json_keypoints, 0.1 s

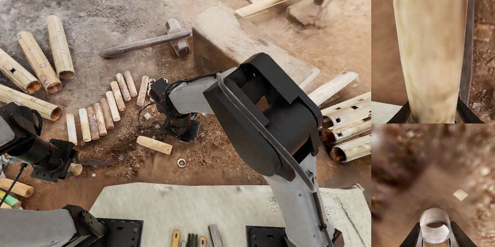R 295 47 19, 0 1 -100, -27 -96 -1, 24. L 162 352 80, -3 -3 -100, 99 -15 -3, 30. Camera 43 13 646, 44 3 -90, 5 -100 -2
{"right": {"points": [295.1, 46.3, 138.6, 300.7, 68.7, 18.8, 288.8, 26.1, 18.5]}, "left": {"points": [166.5, 355.1, 199.9, 187.1, 348.3, 79.3, 137.6, 355.6, 80.8]}}

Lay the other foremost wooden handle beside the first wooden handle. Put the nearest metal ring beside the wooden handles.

{"right": {"points": [290.6, 44.7, 136.7, 292.1, 54.1, 16.6, 286.4, 34.9, 16.7]}, "left": {"points": [172.3, 317.7, 205.9, 181.2, 315.4, 85.9, 161.1, 318.1, 86.0]}}
